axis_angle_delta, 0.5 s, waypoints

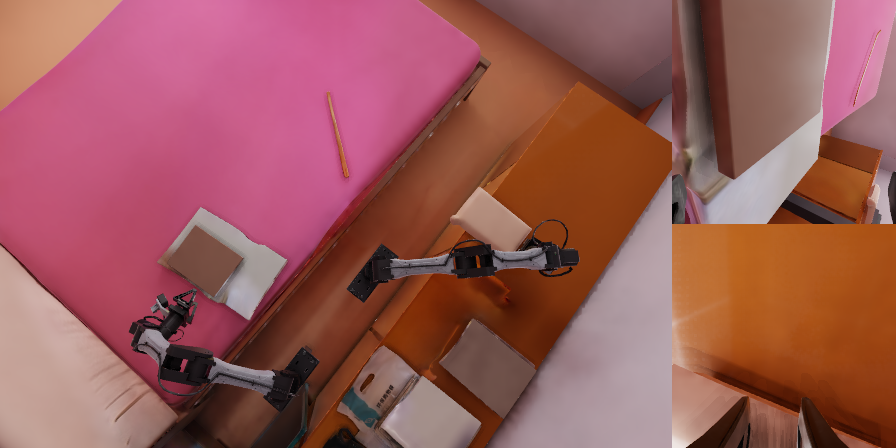R -385 -648 358, 7 -37 -93, -8 92 -37, 26. L 461 250 319, 13 -84 -53, 10 -53 85, 98. Camera 56 -87 1728, 12 -15 -98, -79 -62 0

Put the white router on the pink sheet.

right position: -0.4 0.4 -2.0; rotation: -0.57 -0.76 -0.31 3.4; gripper: 2.6
left rotation: 0.85 0.48 -0.22 0.1
